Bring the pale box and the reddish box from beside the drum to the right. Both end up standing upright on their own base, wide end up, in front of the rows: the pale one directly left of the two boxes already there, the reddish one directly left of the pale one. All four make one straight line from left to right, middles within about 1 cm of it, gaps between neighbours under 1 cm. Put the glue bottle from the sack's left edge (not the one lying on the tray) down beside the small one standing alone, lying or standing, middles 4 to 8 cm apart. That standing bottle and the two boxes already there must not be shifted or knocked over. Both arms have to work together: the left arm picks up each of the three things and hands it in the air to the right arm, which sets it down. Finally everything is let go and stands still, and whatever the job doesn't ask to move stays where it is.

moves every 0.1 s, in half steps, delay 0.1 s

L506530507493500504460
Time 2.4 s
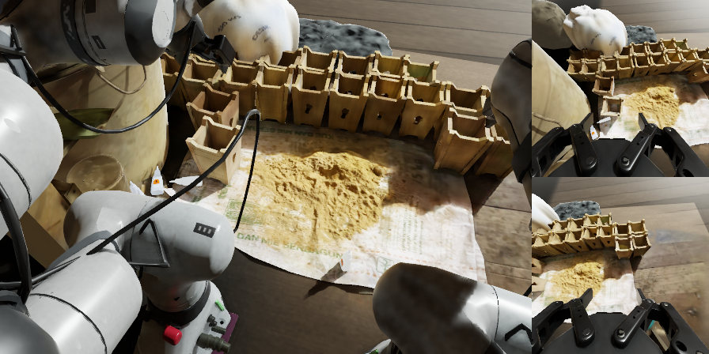C552 R605615365511589544595504468088e545567227 L467612408514588545595500470088e439567260

L511562516486502508460
L518604526475502514460
L526632538468504518469
L529652550463504521479
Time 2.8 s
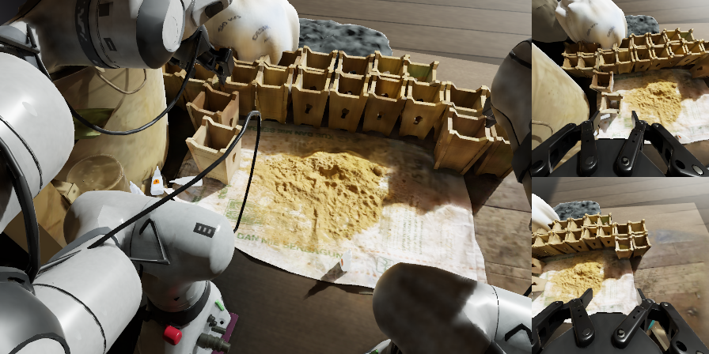C552 R605615365511589544595504468088e545567227 L468621408512592538595501469060e441562265

L533664557459504523489
L534664559457504523500
L533660561457504525500
L528644559459504525500
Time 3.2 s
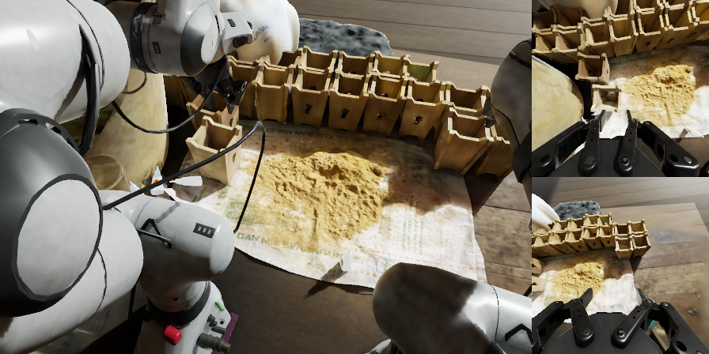C552 R605615365511589544595504468088e545567227 L472645412503598519594504466044e446548286

L522630554461502524500
L515600545468502520500
L509574539475502516500
L505542530484500511500
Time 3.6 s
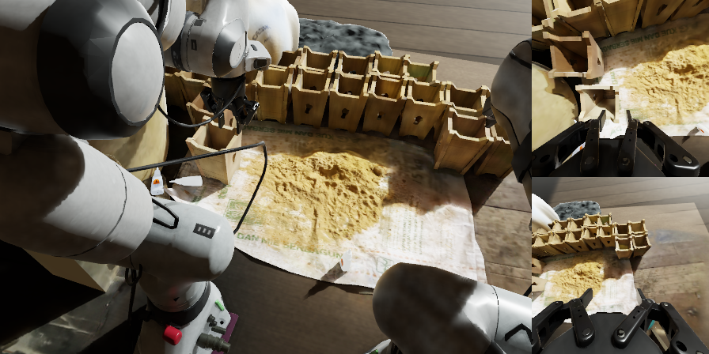C552 R605615365511589544595504468088e545567227 L475664416494600500592506462044e453540313

L502518522492500509500
L500500515495498506500
L501490510
L500488508
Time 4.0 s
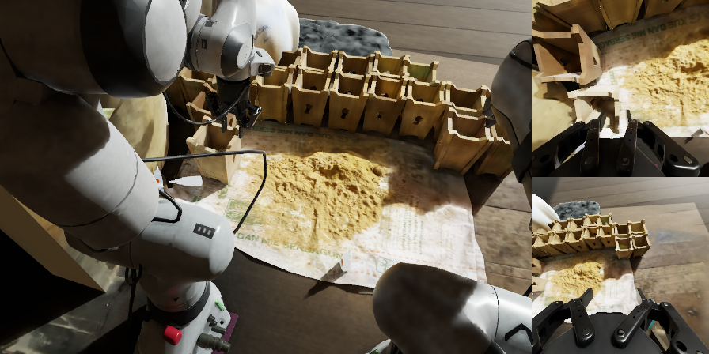C552 R605615365511589544595504468088e545567227 L475669418491599495592506462044e456540323

L500490506
L500490506
L501492504
L501496504
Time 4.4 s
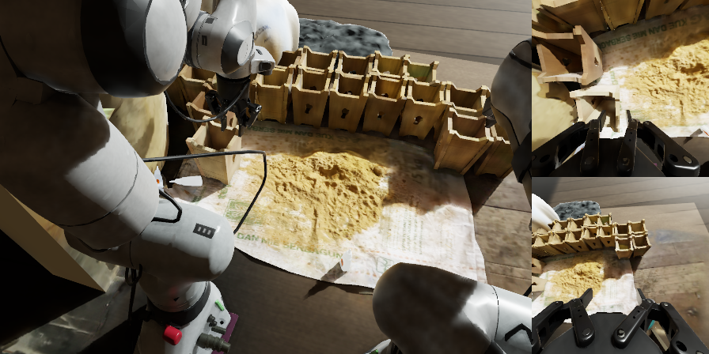C552 R605615365511589544595504468088e545567227 L475668418491599494592507462044e456540323

hold
hold
hold
hold
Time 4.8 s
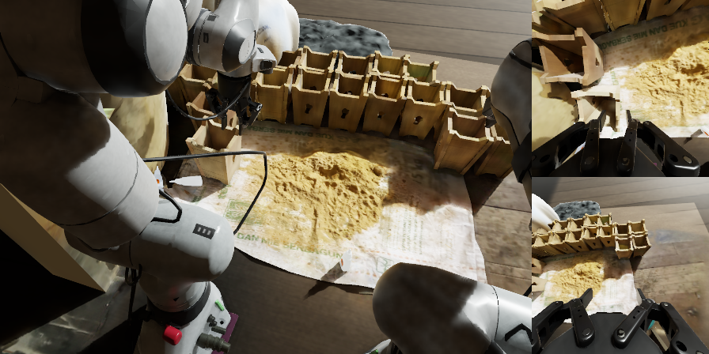C552 R605615365511589544595504468088e545567227 L475668419490599494592507462044e456540323

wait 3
L500512500
L498526501
L498544501
L496560501
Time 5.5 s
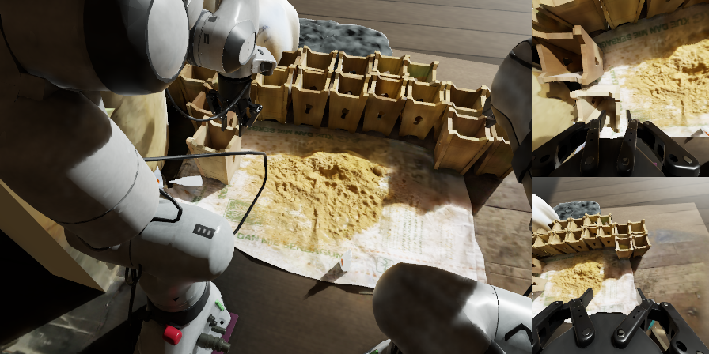C552 R605615365511589544595504468088e545567227 L475669419489599493592507462044e456540324

L496568501
L494570500
L492558500
L492544500
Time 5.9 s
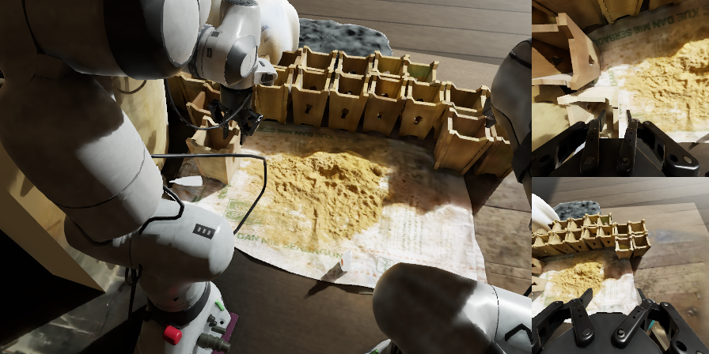C552 R605615365511589544595504468088e545567227 L475677419489599492592507462044e458541330

L490528501
L490516501506500498500
R498500501 L490510501506500498460
R497502503501502502500 L489506499506500498460
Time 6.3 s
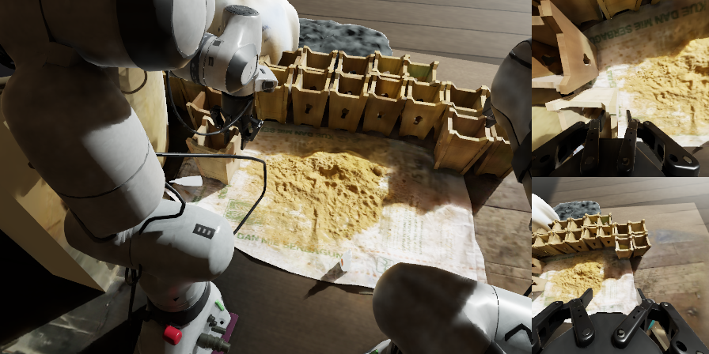C552 R605615365511589544595504468088e545567227 L475681419489599492592508462043e459541334

R483506511497510505460 L491506498506500498460
R469512522497518509460 L491506498506500498469
R443520540493532519460 L491504497504500499480
R425528556491544526467 L494502495502500499490
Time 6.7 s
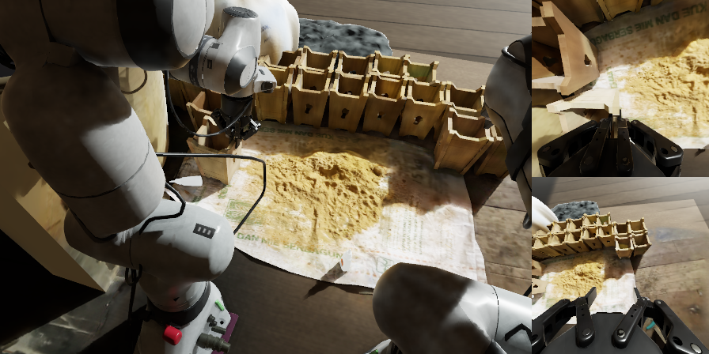C552 R602616366511589543593506464072e544566228 L475682419489599494592508461011e459541334

R410532568490554530477 L494492493502500499489
R404532578489558533486 L496484493502500499489
R402530585489562533495 L500458492
R403530589489562534500 L506434492500498500490
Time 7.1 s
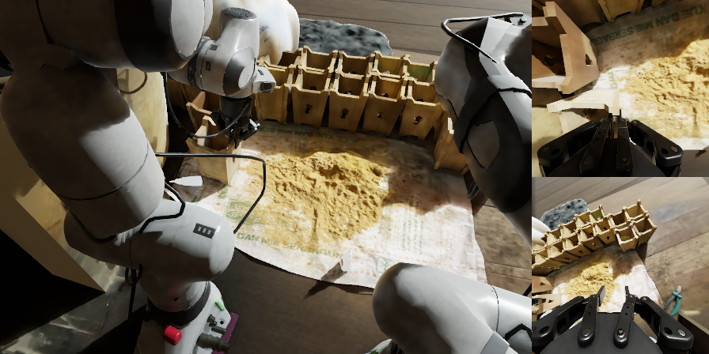C552 R589622373508593536580516442044e543560235 L474682419489599495592508462011e458541332

R402530592489564534500 L532410497500488500490
R404532591487564535500 L556394500500478500490
R404532593487566535500 L602402514498460499490
R404532593488566537500 L638416524497446497490
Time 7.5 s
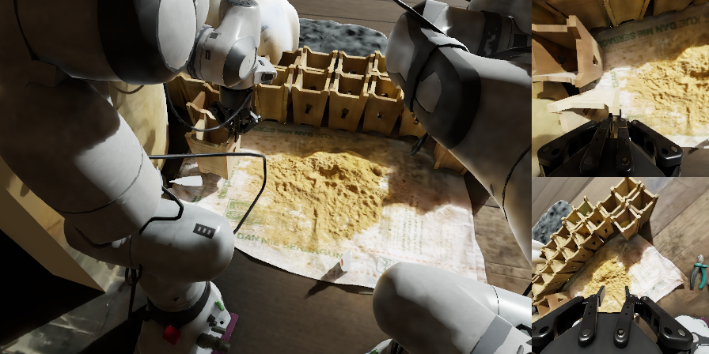C552 R573627383502596529555523420044e544552247 L476674419489599496594509468011e458540328

R402532593490566536500 L667440534497426497490
R402532593490566536500 L679458543494414495490
R401532594488564537500 L682474551493400496490
R401532594488564537500 L680482558490394495490
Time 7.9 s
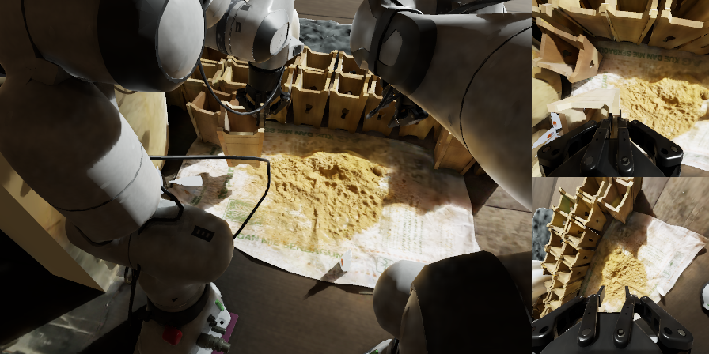C552 R559633394494597524523524406044e545546261 L496665423491600496600509505011e461541329

R399534590488566537500 L676484559490388495490
R400536586488566537500 L675482557490386495490
R406538576488564537500 L667480549490392495490
R410538568490564536500 L658478541490400495490
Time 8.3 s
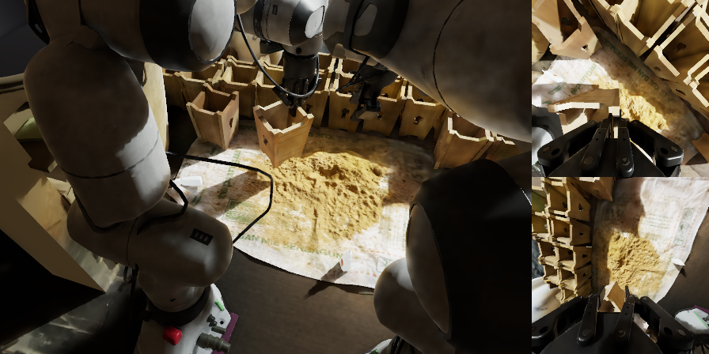C552 R544638404485597521489519402044e547542274 L517663431497600493582506557011e466544341

R423534556491558534500 L631478528490420495490
R434530546492550529500 L608480520490438495490
R454520536494538523500 L576482509490462495490
R469510528496528516500 L553482503490478495490
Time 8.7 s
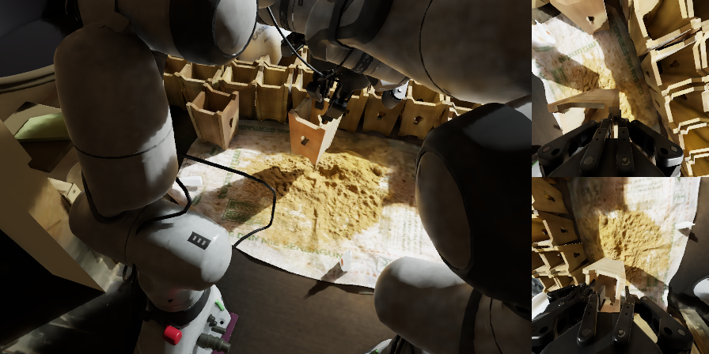C552 R533644410476595521462511408044e550541283 L533662436501600493553505585011e471547348

R482500522498518509500 L539484497490490495490
R489496518500512506500 L534484494491496497490
R492492517501508504500 L531484493491498497490
R494492514503508503500 L531484493491498497490
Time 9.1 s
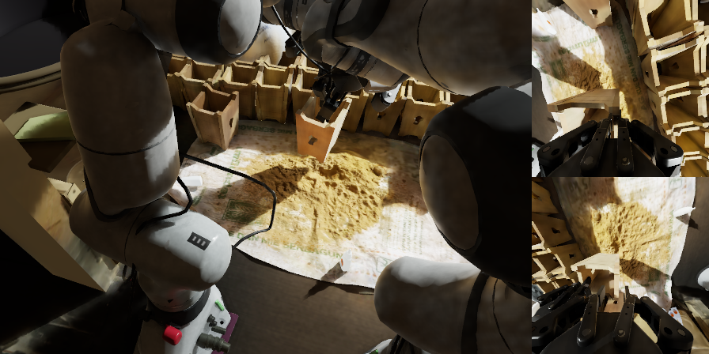C552 R531646411474594521456508411044e551541286 L535662437502600492547506588011e472548350

R494494514503506503500 L528486496493500496490
R493494512503506503500 L520490498
R495496510 L510496499
R498496507
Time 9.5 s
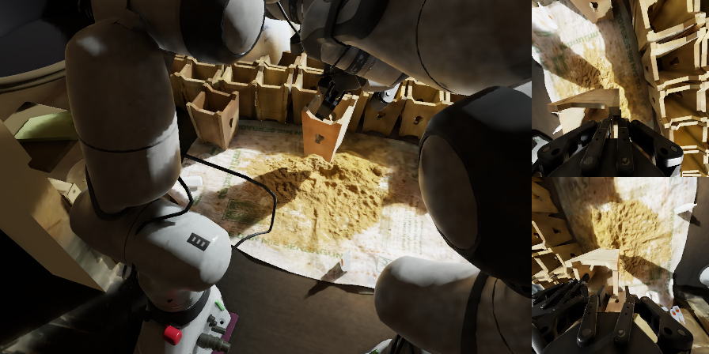C552 R530645412474594522454508412044e551541286 L538660436504599489547508588011e473549351

R499498504
hold
hold
hold
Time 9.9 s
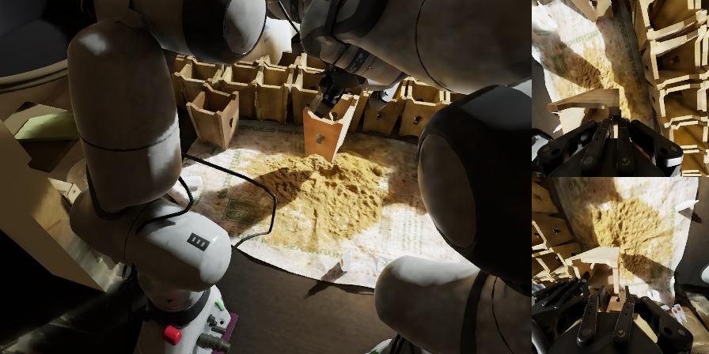C552 R530645413473594523453508412044e551541286 L539660436504599488547508588011e473549352

hold
hold
hold
hold
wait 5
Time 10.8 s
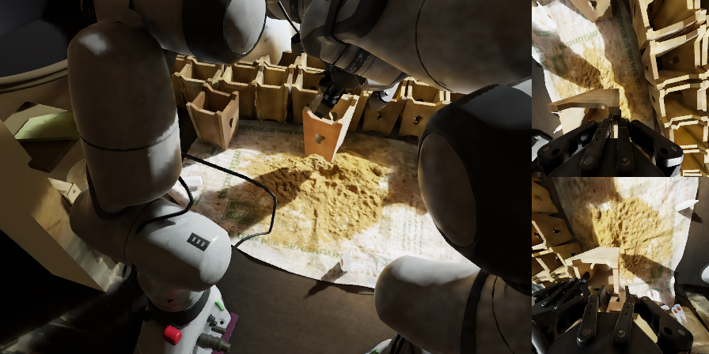C552 R530645413473594523453508412044e551541286 L539660436504599488547508588011e473549352

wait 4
R501514502
R501528502
R503546503
R505562503
R507568502
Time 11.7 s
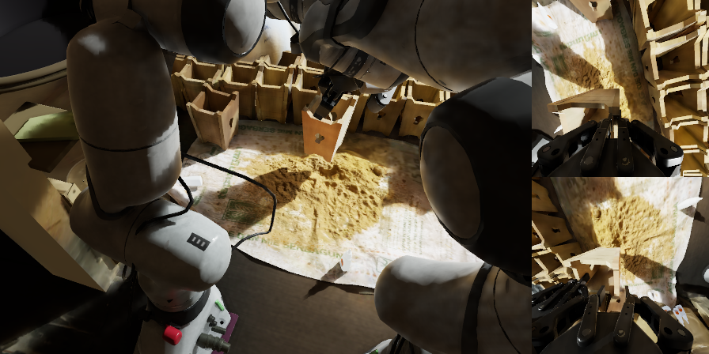C552 R530648414473593523452508412044e552541288 L538660436504599488547508588011e473549352

R506568500498498499500
R508556500
R508544500
R510530499
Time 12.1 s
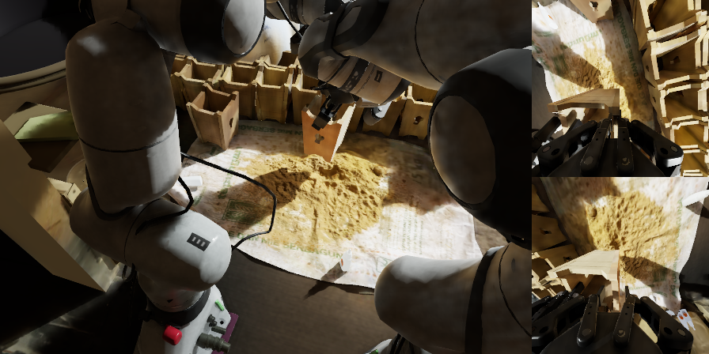C552 R529656414472593523451507413044e554541294 L538660436504599488547508588011e473549351

R510520499
R510514497501496496460
R510510497501496496460
R512508497501496496460
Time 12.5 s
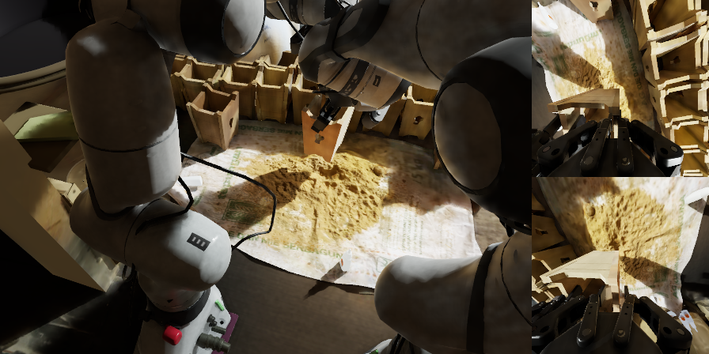C552 R529658415472593523450506413037e556541296 L538660436504599488547508588011e473549351

R511508495501496496468
R511508495501494496477
R511508495501494496486
R509506495501496496486
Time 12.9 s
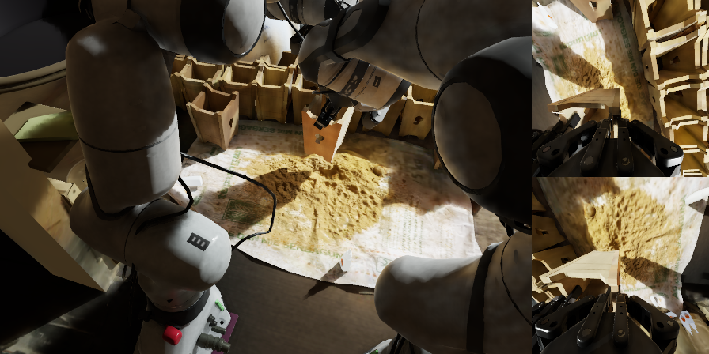C552 R530659415472593523451507413013e556541296 L538660436504599488547508588011e473549351

R507506496499498496486
R505504496 L500500500501500502534
R505504496 L500498500501500502534
R503502497 L499488502501500502533
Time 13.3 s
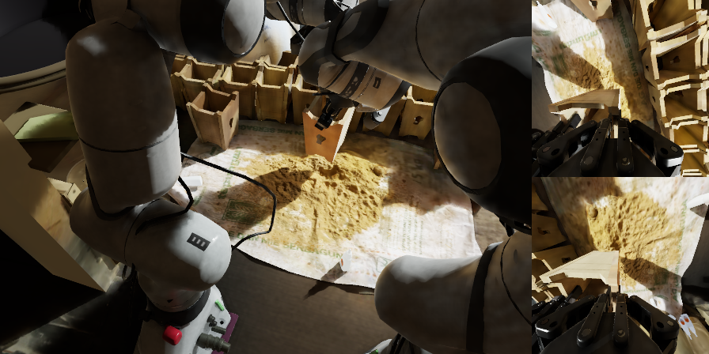C552 R530660414474594522453508412013e556541296 L538660436505599488547508588016e473549351

R499496502 L497478503501500502523
R496488507 L490452507501502502513
R495488510 L483430511
R514490511502498501490 L456422521496510501500
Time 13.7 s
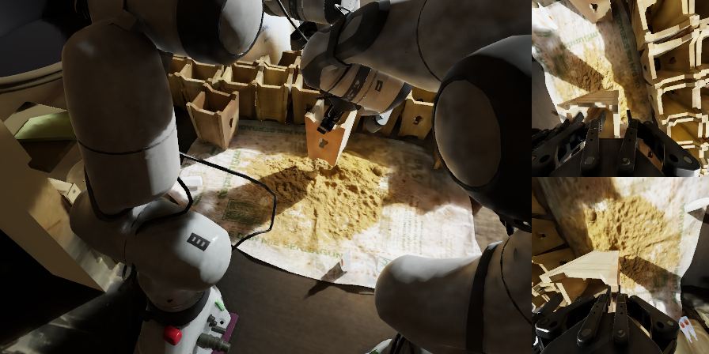C552 R532661413474594521453507412013e556541296 L538658436505599490547507588045e473548350

R533492511 L434426530494518502500
R573498514502492501490 L399458538492534500500
R606504514501488502490 L378490544489546499500
R638510516499484504490 L361520545484566496500
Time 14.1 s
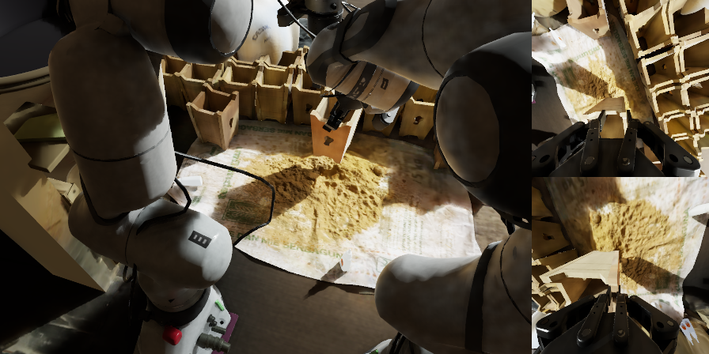C552 R537660415475594523454509412013e557541297 L528646440504599488557508582045e469546348

R652514514497482505490 L357538546482578495500
R657516516495480506490 L360546548480594496500
R656516519495480506490 L363550551478604496500
R652516520496480507490 L366550554478610496500
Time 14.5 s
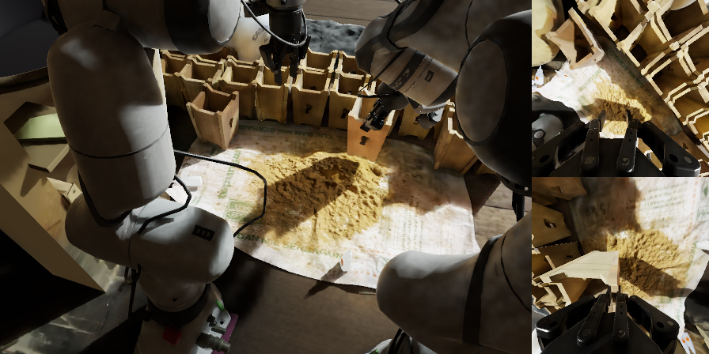C552 R562663417474594522460510409013e563541301 L506649445501598480584510553045e465547351

R650518522498478507490 L366548556476612497500
R640524521498480507490 L370550555476610497500
R628528523496480507490 L374552552476606497500
R596534522496484507490 L393560542480588497500
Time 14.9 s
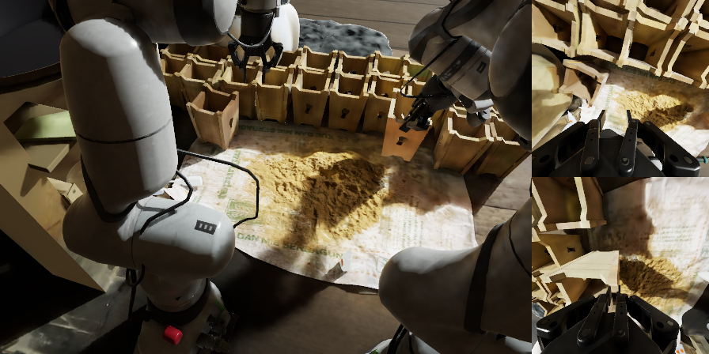C552 R583665418473594520467510406013e571543307 L488654451493596474599509506045e463551358

R571538521496486507490 L409566531483572499500
R538534516496490507490 L438564516488548501500
R518530511495492506490 L460562512492530502500
R504516505497494505490 L478548509497516503500
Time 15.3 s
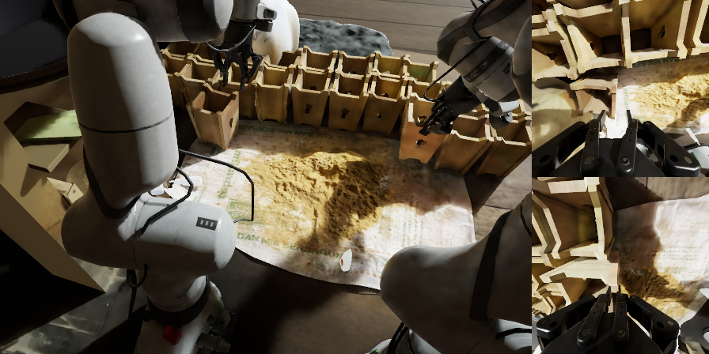C552 R598672421471594518471509405013e581547314 L473662454484594470594505466045e462554364

R499506502497496505490 L485538506499510504500
L487526506499506504500
R498496501 L488520508499504504500
R498496501 L488516508
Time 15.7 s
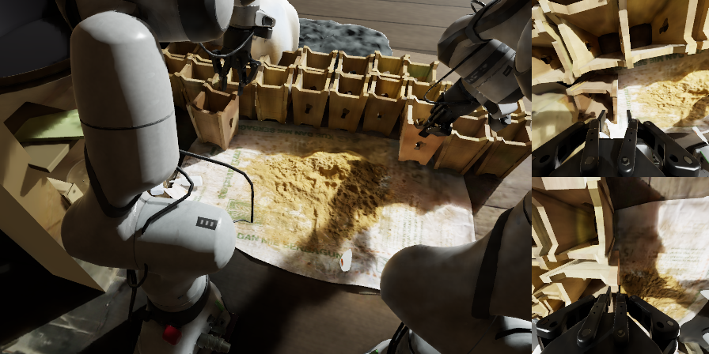C552 R598674422470594517472509404013e583548316 L472666454483594470592504462045e462555366

R498496499 L488516508
R498496499 L488516508
R496498499 L488516508
R496498499 L492516507
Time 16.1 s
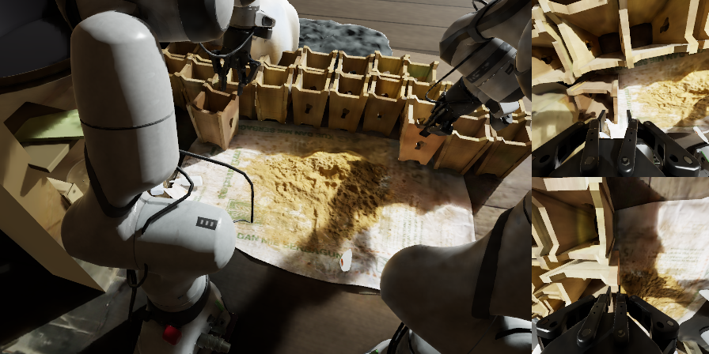C552 R599673422469594517473508404013e583548316 L472666454483594470592505462045e462555366

R494500502 L495514506
R494500502 L498508507
L499502504
L501496504
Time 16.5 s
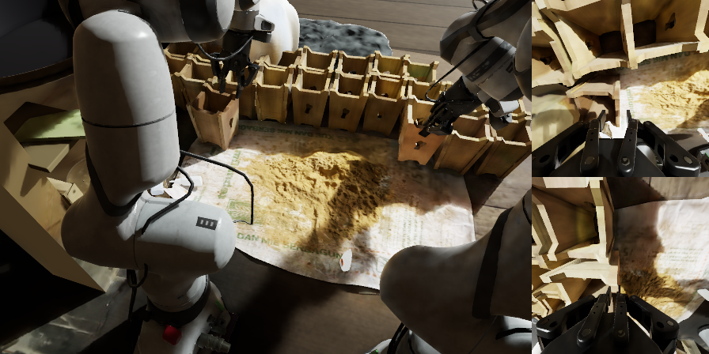C552 R598673422469594516474507404013e583548316 L471668454481594470592506461045e462556367

L501494504
L503494503
L502496501
hold
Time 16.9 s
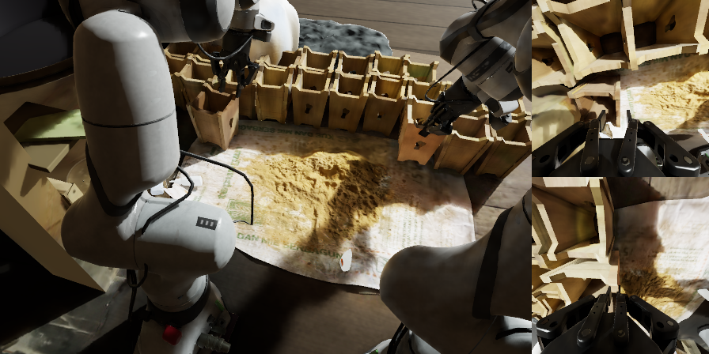C552 R598673422469594516473507404013e583548316 L471668455481594470592506461045e462556367

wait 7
R502506501 L498512494
R505512503499502498490 L495526491
R507520504 L492542486
R511526507501504498490 L491556482
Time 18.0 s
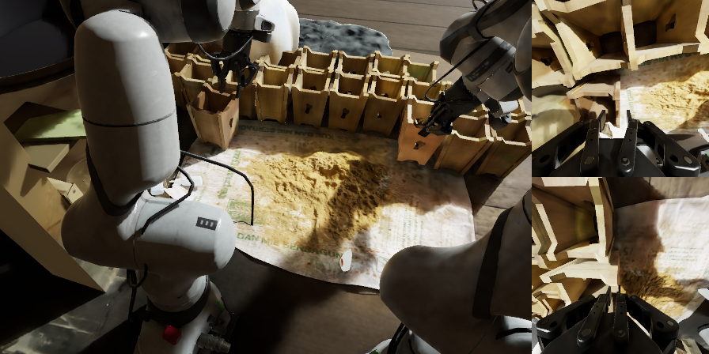C552 R598673422468593516473507404013e583548316 L471669455481593470592506461045e462556367

R511530507 L489562483
R510530512 L489564483
R507528510 L491552484
R507524510 L492540488
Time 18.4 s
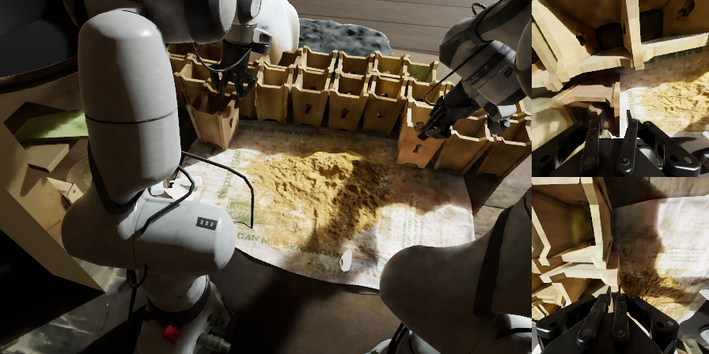C552 R598677421468593515472506404013e584549318 L469677452481593468592505461045e462558369

R507518510 L495524491506502500500
R507512508 L496514495506502500500
R507510508 L499508496506500500460
R507508508 L499506496506500498460
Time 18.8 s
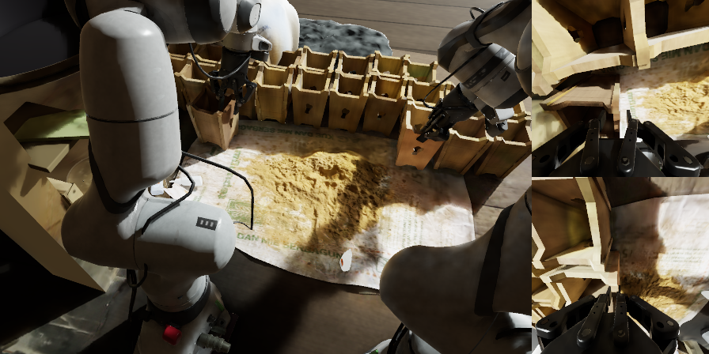C552 R598678422468593515472506404013e585550319 L468681451481593468592505460044e462558370

R507506508 L499504496506500498460
R507506508 L499504496506500498469
R506506507 L498500494504500499479
R505506503 L498496492502500499489
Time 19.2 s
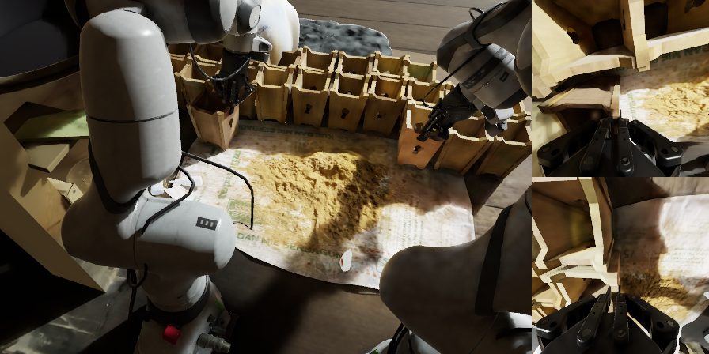C552 R599678422468593516472507404013e585550319 L469682452481593469591505460011e462558370

R502504499 L498488494502500499489
L500478494502498499489
R501502498 L505452494
L511428495500496500490
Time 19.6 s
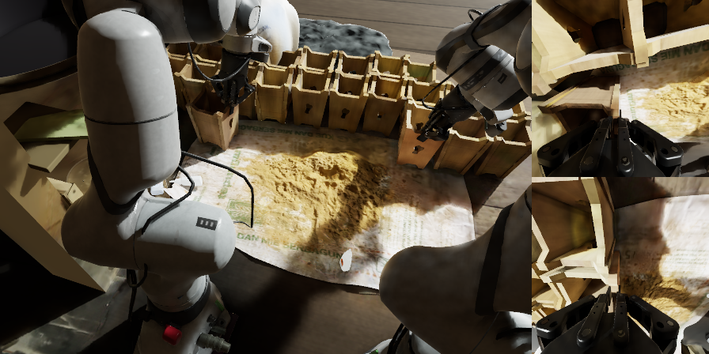C552 R599679423469594517471508405013e585550319 L468681451481594471591506460011e462557368

R501504496 L536408487500486500490
R499508496 L562398477498478501490
R499510496 L608410470498460499490
R499512498 L640428467498444499490
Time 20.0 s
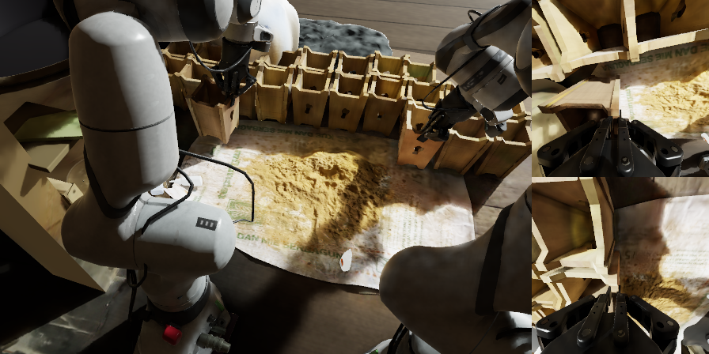C552 R599680423469594517471508405013e585550319 L472672450482594471593507465011e462554364

R500510500498500501530 L665450466495426497490
R500508500498500501530 L676464467495414497490
R500506500498500501530 L679470470493402498490
R502506499498500501522 L678470475493394498490
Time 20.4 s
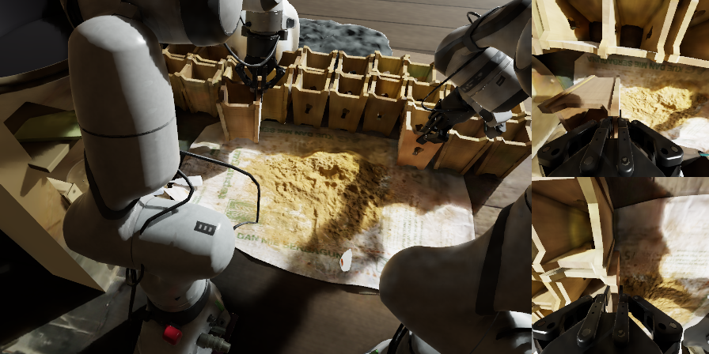C552 R599680423469594517471508405026e585550320 L494665444493595468600506499011e465552361

R505492496498500501514 L678470475493386498490
R509480495498500501505 L677470477495384497490
R516452489 L668468475497388497490
R520424482 L657468466497392497490
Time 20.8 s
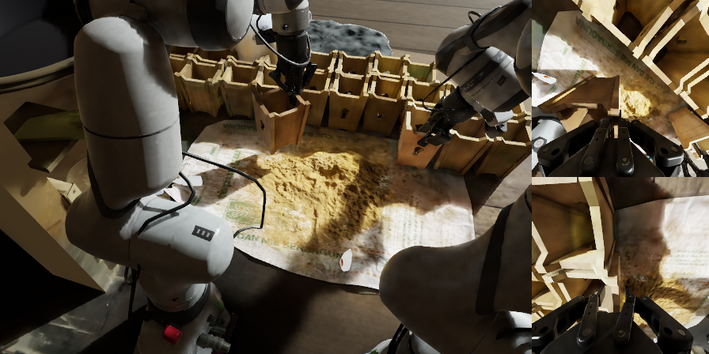C552 R600680423470594518471509405044e585550319 L519664440511594469586506551011e469552359

R502400470 L629470464497410497490
R483386463497502503500 L602472466497426497490
R441390457495504504500 L565474474497450497490
R404400451495510504500 L541478484497468497490
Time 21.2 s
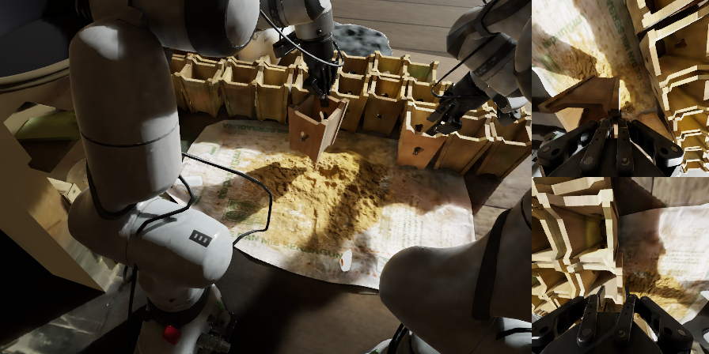C552 R602670423471594519472510405044e582548315 L536662437522594476560506580011e471550355

R365416446493514504500 L525480493496480495490
R339426441493516504500 L520482496496488495490
R327430438492516502500 L518482499498492494490
R331432435492516502500 L518482499498492494490
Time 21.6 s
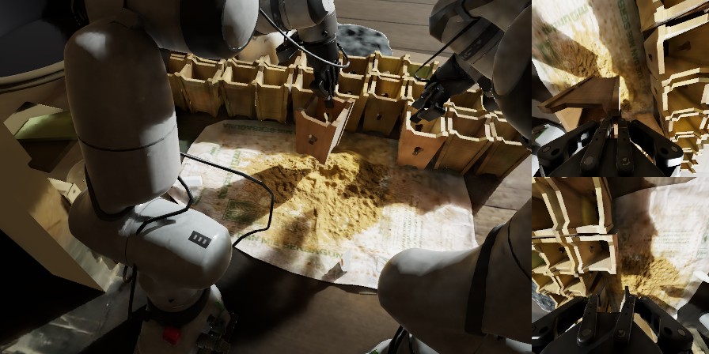C552 R585656421470593520468510406044e570542304 L538662435524595478550507586011e471549353

R335432436492518502500 L518482499498494494490
R341434436492518502500 L518482497496494495490
R347444441492520500500 L516484497497496497490
R351454448492520500500 L512488499
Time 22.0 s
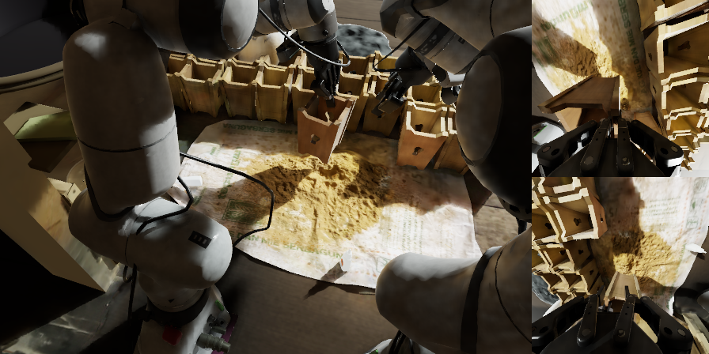C552 R560645416470593522463510407044e559540292 L539661435526594479549506587011e471549352

R363478461492518500500 L508492498
R373498473492518502500 L506496498
R400520488492518502500
R423532502494516502500
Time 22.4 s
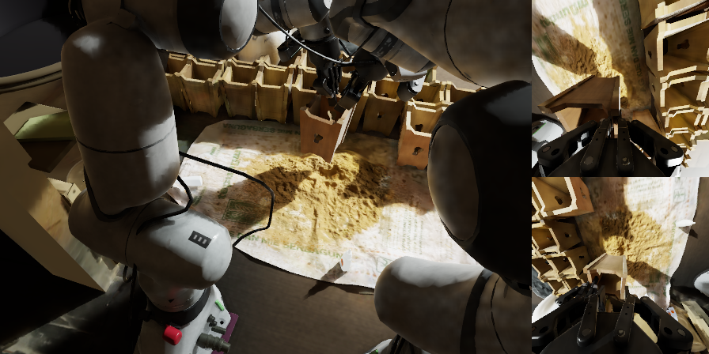C552 R538640412472593522459508409044e552541285 L540659435527594479548506588011e471548352

R454532505494514502500
R471530507494512502500
R485522506494510502500 L501502504
R493516504496508501500 L501504504
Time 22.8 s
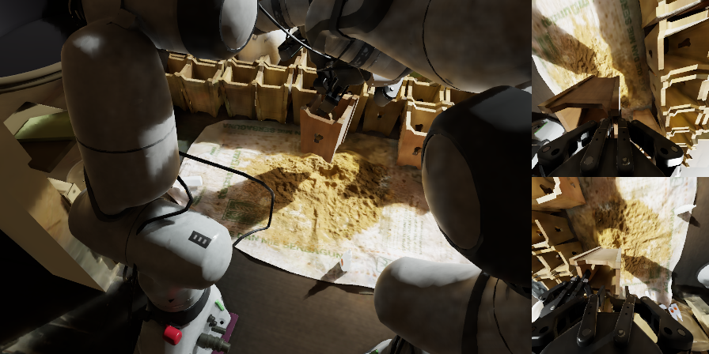C552 R531643413472594522455508411044e551541286 L541659435527594478548506587011e471548352

R494512502496506501500 L501504504
R494508502496506501500 L499504504
R494508500496506501500 L499504504
R494508500496506501500 L499504504
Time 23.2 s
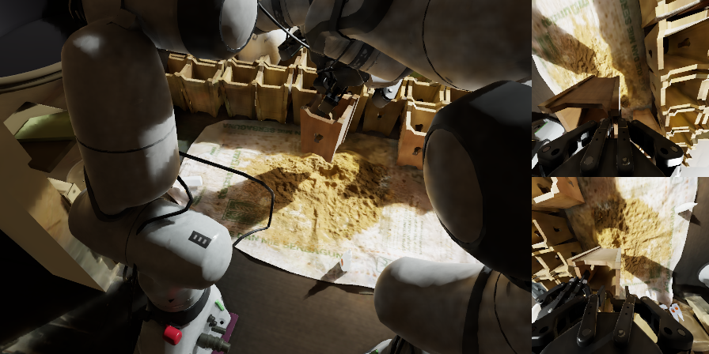C552 R530644413472593522454507411044e552541286 L541659435527594478548506587011e471549352

R496508501 L499504502
R499506502
R503502503
R503500503
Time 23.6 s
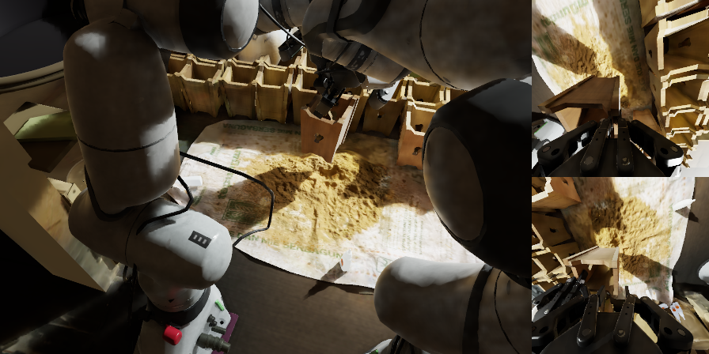C552 R529645413472594521452506412044e552541287 L541659435527594478548507587011e471549352

R503498503
hold
hold
hold
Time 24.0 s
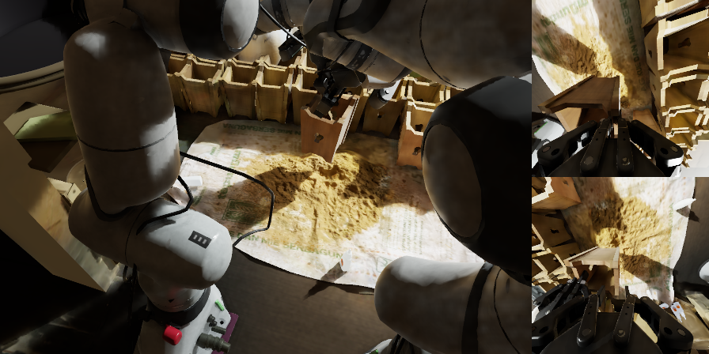C552 R530645413472594521452506413044e552541288 L541659435527594478548507587011e471549352

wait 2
R501514498
R502528499
R502546501
R504560501
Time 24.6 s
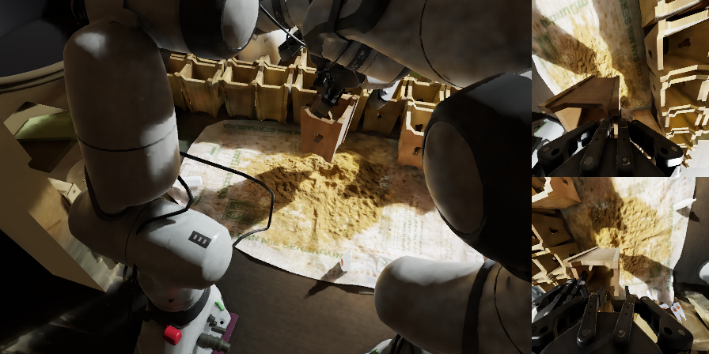C552 R529646414472594521452505412044e552541289 L541659435527594478548507587011e471549352

R506564500
R506564500
R506550498
R506538498
